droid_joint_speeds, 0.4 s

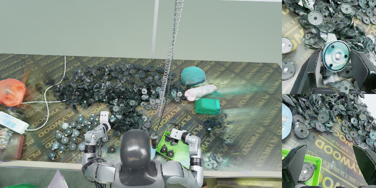R joints -5 -37 -18 -9 2 -10 66, 268 -182 129, 58 68 -45, 80 -37 46, 70. L joints -32 41 9 -12 -70 69 15, 347 156 110, 71 -36 -60, -23 -93 29, 41. Camera -143 1 1114, 57 -2 -82, -2 -100 1

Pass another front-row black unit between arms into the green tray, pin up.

[-0.40, 0.03, 0.24, 0.05, -0.14, 0.05, -0.10, 0.15, -0.29, -0.79, -0.51, -0.04, 0.15, -0.17, 0.34, 1.00]
